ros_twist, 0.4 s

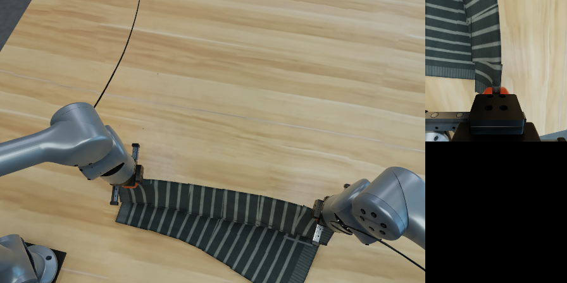R 220 -198 171, 17 -2 -98, 97 -14 17, 12. L 222 213 140, 10 1 -99, 98 16 11, 12. Camera 28 -7 918, 38 8 -92, 20 -98 0

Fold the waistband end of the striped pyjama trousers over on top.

right_twist: {linear: {x: 0.017, y: 0.001, z: 0.004}, angular: {x: -0.02, y: -0.03, z: 0.03}}
right_gripper: {position: 0.000}
left_twist: {linear: {x: 0.015, y: -0.001, z: 0.005}, angular: {x: 0.00, y: 0.00, z: 0.00}}
left_gripper: {position: 0.000}
